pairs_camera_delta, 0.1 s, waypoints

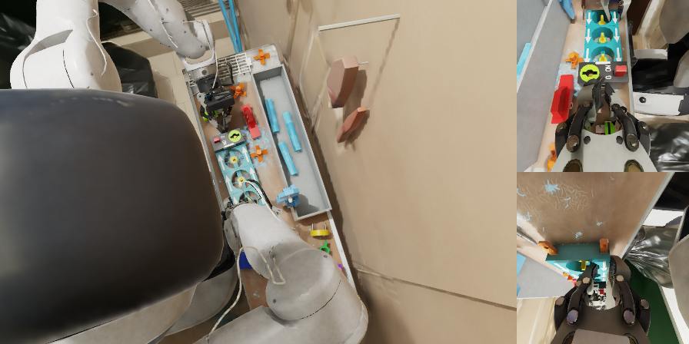R -57 90 1033, -17 -11 98, -93 33 -12, 20. L -97 -116 1052, 29 90 33, -94 32 -6, 0. Camera 1056, 0 -19 -98

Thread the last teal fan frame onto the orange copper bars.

R: rotation rx=+0.0 ry=-0.1 rz=+0.3 grip=-20 | L: position x=+0 y=+0 z=+0 rotation rx=+0.0 ry=+0.1 rz=+0.0
